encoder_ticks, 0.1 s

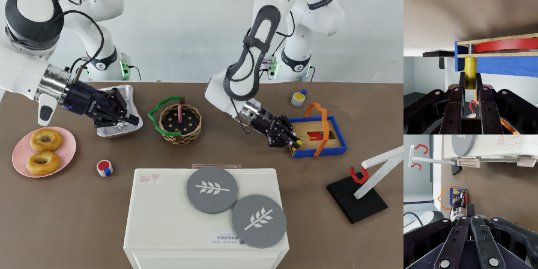R joints 21 0 -20 -116 63 110 -27, 566 -180 279, 6 85 -52, 9 -52 -85, 0. L joints -52 17 7 -131 65 102 31, 477 307 56, 40 85 -35, -90 43 1, 17. Camera 1059 -40 887, -59 4 -80, 2 100 3
2288,2051,1826,732,2768,3294,1736,0,1461,2238,2127,559,2793,3207,2403,17

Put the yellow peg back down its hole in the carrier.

2288,2051,1826,732,2768,3294,1736,0,1461,2239,2127,558,2795,3207,2396,34
